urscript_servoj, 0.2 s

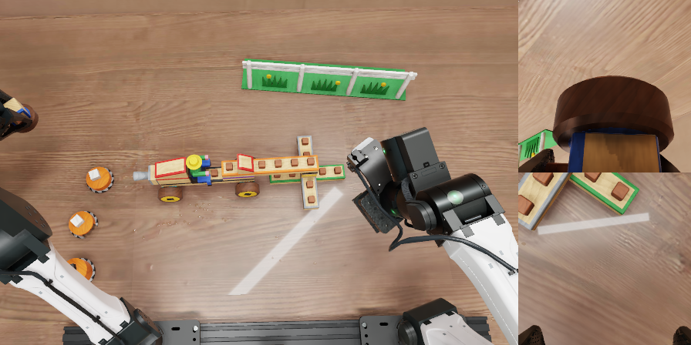R joints 19 65 56 -63 -2 -18, 234 -168 167, 34 12 -93, 59 -80 11, 58. L joints 38 124 127 -88 29 -91, 387 457 201, 37 -34 -86, 77 64 8, 42. Camera 20 38 903, 33 -1 -94, -2 -100 0
servoj([0.3297, 1.1400, 0.9848, -1.0908, -0.0435, -0.3207]) # right
rq_move(97) # right
servoj([0.6689, 2.1707, 2.2123, -1.5346, 0.5061, -1.5897]) # left
rq_move(139) # left

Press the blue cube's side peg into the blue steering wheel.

rq_move(98) # right
servoj([0.7251, 2.2182, 2.2996, -1.5264, 0.5100, -1.6054]) # left
rq_move(255) # left
